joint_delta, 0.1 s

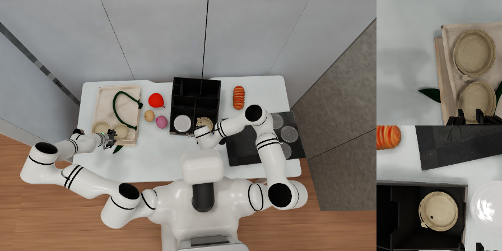R joints 93 100 11 87 64 -61 22, 333 -15 104, 32 4 -95, -95 8 -31, 22. L joints -44 -39 2 -95 -107 9 84, 332 404 120, 34 -7 -94, 92 -19 34, 23. Camera -40 37 1278, 34 0 -94, -4 -100 -1

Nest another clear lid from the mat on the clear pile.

R458443476564475515509501 L500500500500500500500499
